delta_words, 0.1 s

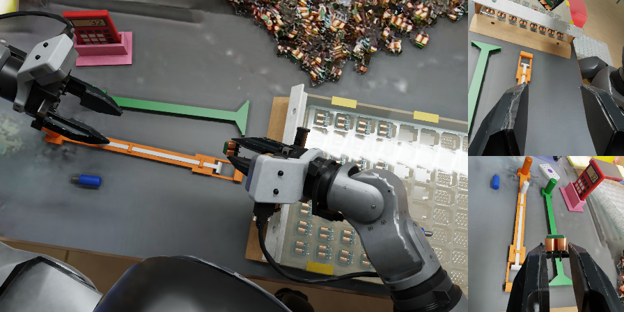R 5 587 145, -81 42 40, 21 -43 88, 18. L -157 582 178, 86 39 -34, -19 -38 -91, 41. Camera 724, 0 97 23, 100 0 0

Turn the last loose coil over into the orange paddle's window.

R left 1 down 9 away 1 tipnear 3 cw 1 tipright 3 close 12 L left 15 down 7 away 6 tipaway 3 tipleft 3 open 1
